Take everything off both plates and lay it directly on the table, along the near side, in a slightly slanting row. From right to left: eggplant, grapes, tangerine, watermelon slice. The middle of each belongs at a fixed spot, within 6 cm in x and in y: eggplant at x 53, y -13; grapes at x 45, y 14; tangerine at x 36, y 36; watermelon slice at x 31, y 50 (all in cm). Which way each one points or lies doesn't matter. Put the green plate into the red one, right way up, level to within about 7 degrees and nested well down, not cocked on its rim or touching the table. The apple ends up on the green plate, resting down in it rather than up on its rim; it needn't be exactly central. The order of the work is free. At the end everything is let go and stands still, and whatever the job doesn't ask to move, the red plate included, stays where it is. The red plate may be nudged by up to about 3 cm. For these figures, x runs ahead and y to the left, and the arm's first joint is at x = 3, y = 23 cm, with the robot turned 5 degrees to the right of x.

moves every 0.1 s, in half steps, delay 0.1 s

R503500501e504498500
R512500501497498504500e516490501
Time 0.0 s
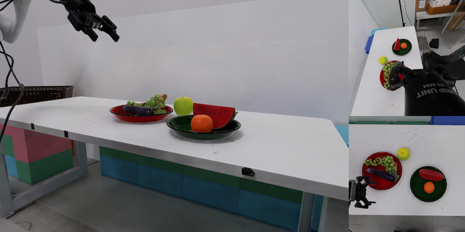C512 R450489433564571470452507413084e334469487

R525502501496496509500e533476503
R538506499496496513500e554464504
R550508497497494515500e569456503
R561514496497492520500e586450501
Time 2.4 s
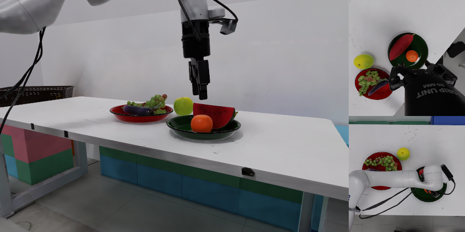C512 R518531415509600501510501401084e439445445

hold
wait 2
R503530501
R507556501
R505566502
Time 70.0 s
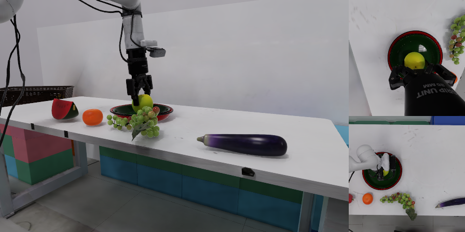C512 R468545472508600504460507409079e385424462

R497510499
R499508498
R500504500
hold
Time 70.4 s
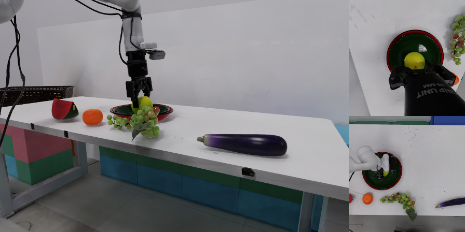C512 R467547471508600504460507409079e385425463

hold
hold
R499500503500500500514
R498500501500500500506
hold
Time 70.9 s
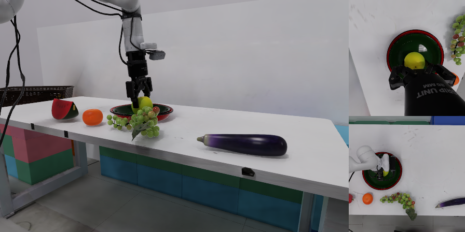C512 R467547472508600504460507409081e385425463

hold
hold
hold
R497470499
R496442497
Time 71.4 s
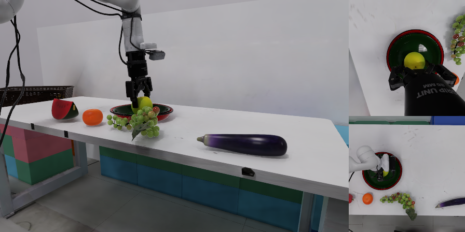C512 R467546472507600504460507409083e385424463

R496418493
R490410489
R483408484
R477410478
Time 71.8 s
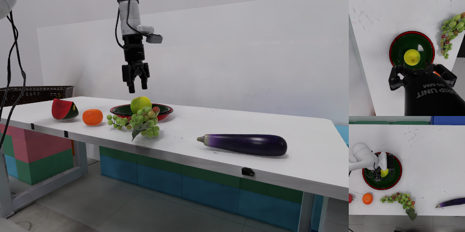C512 R464531470507600504460506409083e380420459

R473412473
R471414474
R483448484
R497482495
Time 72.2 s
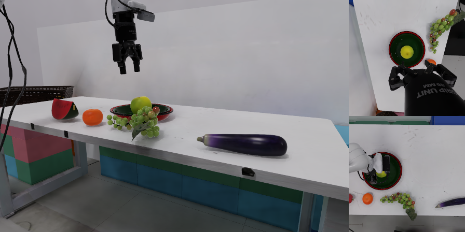C512 R458515465507600504460507409083e373415453

hold
hold
hold
hold
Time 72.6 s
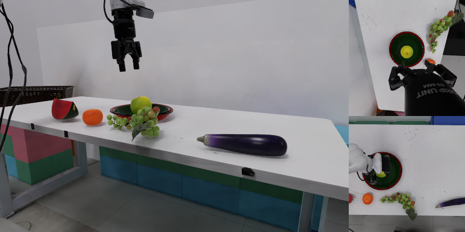C512 R458513465508600504460507409083e372414453

hold
hold
hold
hold
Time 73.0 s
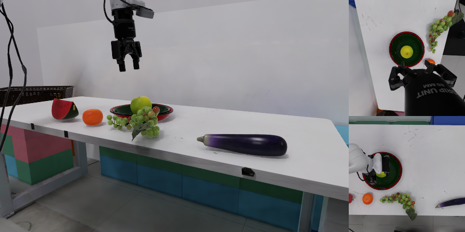C512 R458513465508600504460507409083e372414453

hold
hold
hold
hold
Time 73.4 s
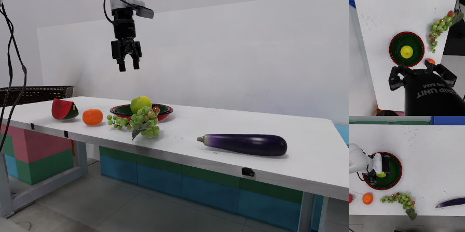C512 R458513465508600504460507409083e372414453

done
